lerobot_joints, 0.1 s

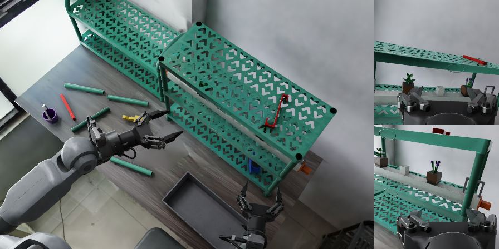R joints -58 57 -1 128 31 -41 24, 521 -46 299, 88 34 -33, 41 -90 15, 89. L joints 87 -42 -55 -126 -62 23 9, 485 266 405, 90 -43 -10, -40 -89 21, 89. Camera 155 -40 1320, 34 27 -90, 62 -79 0
{"right_j1.pos": -57.7, "right_j2.pos": 57.4, "right_j3.pos": -1.0, "right_j4.pos": 127.9, "right_j5.pos": 31.4, "right_j6.pos": -41.1, "right_j7.pos": 24.3, "right_grip.pos": 100, "left_j1.pos": 87.3, "left_j2.pos": -41.9, "left_j3.pos": -54.7, "left_j4.pos": -126.3, "left_j5.pos": -62.3, "left_j6.pos": 23.2, "left_j7.pos": 8.7, "left_grip.pos": 100}

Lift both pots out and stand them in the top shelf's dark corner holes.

{"right_j1.pos": -49.9, "right_j2.pos": 55.1, "right_j3.pos": -8.7, "right_j4.pos": 127.8, "right_j5.pos": 39.2, "right_j6.pos": -41.5, "right_j7.pos": 31.6, "right_grip.pos": 100, "left_j1.pos": 81.1, "left_j2.pos": -36.4, "left_j3.pos": -48.8, "left_j4.pos": -124.1, "left_j5.pos": -65.5, "left_j6.pos": 23.6, "left_j7.pos": 1.4, "left_grip.pos": 100}
